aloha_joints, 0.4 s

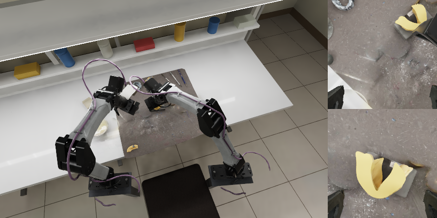R joints 44 132 113 -50 7 17, 401 45 88, 34 16 -92, 43 -90 0, 85. L joints -17 89 75 -51 7 16, 349 184 178, 36 -23 -90, -56 -83 -1, 89. Camera -122 27 980, 47 -2 -88, -8 -100 -2
[-0.292, 1.556, 1.305, -0.885, 0.121, 0.281, 0.99, 0.764, 2.297, 1.977, -0.877, 0.121, 0.294, 0.95]

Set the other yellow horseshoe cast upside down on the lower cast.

[-0.292, 1.556, 1.305, -0.885, 0.121, 0.281, 1.00, 0.780, 2.212, 2.089, -1.070, 0.127, 0.302, 0.96]
